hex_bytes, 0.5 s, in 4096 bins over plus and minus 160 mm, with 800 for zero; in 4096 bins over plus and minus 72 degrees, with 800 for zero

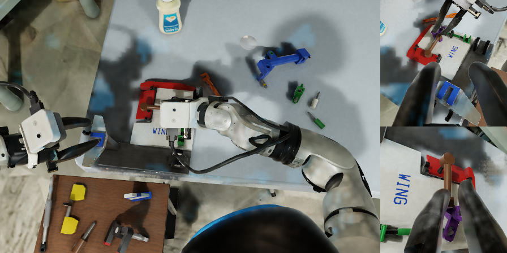R -44 588 262, -69 61 39, 5 -50 87, 17. L -175 485 170, 75 53 40, 38 15 -91, 26. Camera 661, 0 94 35, 100 0 0

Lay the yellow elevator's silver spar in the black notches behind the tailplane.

800800800800800800CB25C28187728FC89A74BA8D
